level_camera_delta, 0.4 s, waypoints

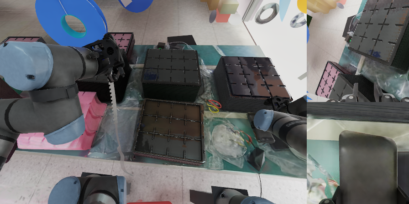R 558 691 265, -1 100 8, 100 1 -2, 77. L -151 321 392, 20 62 76, 32 69 -64, 27. Camera 750, -4 84 54, 100 4 0

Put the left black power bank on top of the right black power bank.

R593509469500495499480 L500500500500500500499
